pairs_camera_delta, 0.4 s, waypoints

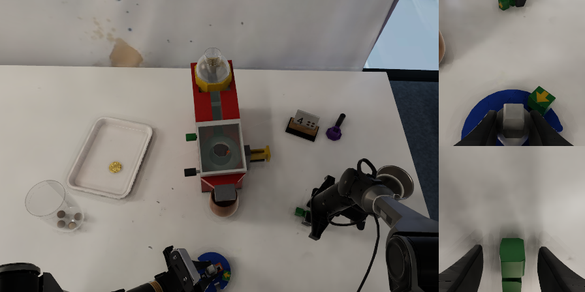R 234 176 866, -21 43 88, -38 79 -48, 43. L -24 285 760, 73 -8 68, 49 76 -43, 26. Camera 854, 1 -50 -86

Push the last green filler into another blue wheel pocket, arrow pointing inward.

R: position x=-1 y=+3 z=+1 rotation rx=+0.2 ry=-0.2 rz=-0.6 grip=+1 | L: position x=+0 y=+0 z=+0 rotation rx=+0.1 ry=+0.0 rz=+0.1 grip=-10
